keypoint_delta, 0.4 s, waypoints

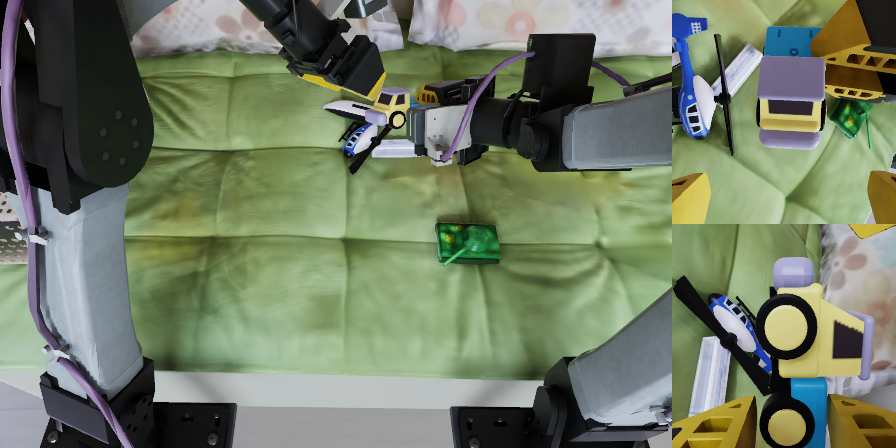R 115 428 470, -69 41 60, -7 -86 51, 30. L 18 378 468, 61 80 0, 55 -42 -72, 72. Camera 547, -1 83 56, 100 1 0

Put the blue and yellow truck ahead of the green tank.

R502490494492486503493492494 L508494502508491495511495506
